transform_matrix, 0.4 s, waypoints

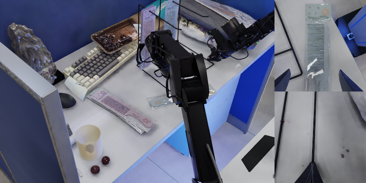R 420 -257 12, 61 10 -78, -5 -98 -17, 4. L 369 1 58, -21 -43 -88, -90 43 1, 77. Camera -135 694 843, 52 -49 -70, -69 -73 0
right matrix: 0.788 -0.053 0.613 0.420 -0.147 -0.984 0.103 -0.257 0.597 -0.171 -0.783 0.012; gripper: 0.004
left matrix: -0.373 -0.904 -0.210 0.369 -0.793 0.428 -0.433 0.001 0.481 0.006 -0.877 0.058; gripper: 0.077

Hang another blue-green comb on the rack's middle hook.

right matrix: 0.789 -0.055 0.612 0.420 -0.147 -0.984 0.102 -0.258 0.597 -0.170 -0.784 0.012; gripper: 0.000
left matrix: -0.375 -0.900 -0.222 0.352 -0.803 0.435 -0.408 -0.029 0.463 0.025 -0.886 0.017; gripper: 0.076
